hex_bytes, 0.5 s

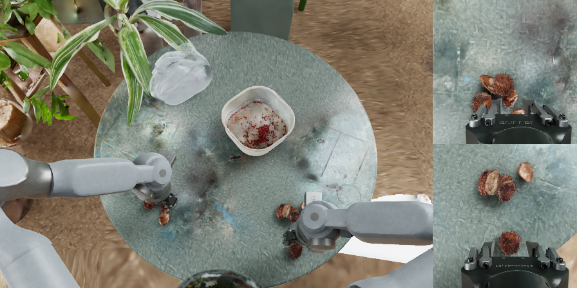R 219 1194 205, 0 100 0, 100 0 -10, 54. L -170 1209 326, 1 100 0, 91 0 -41, 36. Camera 1242, -1 92 40, 100 1 0

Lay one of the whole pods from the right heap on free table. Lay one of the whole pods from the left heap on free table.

7C58018E680680482B7AC8057FB8947FE8097C9A84
